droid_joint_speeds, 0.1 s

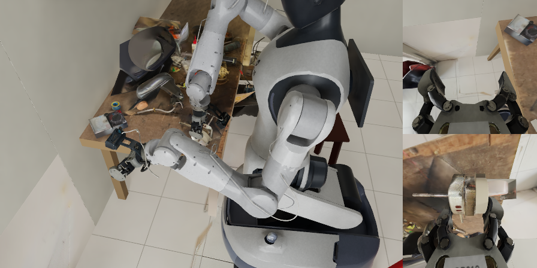R joints 30 -94 -58 -104 -59 -37 -1, 327 -44 57, -1 -1 -100, 25 97 -1, 70. L joints 78 -75 -84 -105 71 1 -60, 561 248 164, 81 -12 -57, -15 -99 -1, 126. Camera 180 873 1008, 10 -68 -72, -99 -15 0

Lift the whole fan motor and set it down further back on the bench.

[0.27, 0.07, 0.11, -0.11, 0.04, -0.15, -0.12, 0.77, 0.00, 0.00, 0.00, 0.00, 0.00, 0.00, 0.00, 0.00]
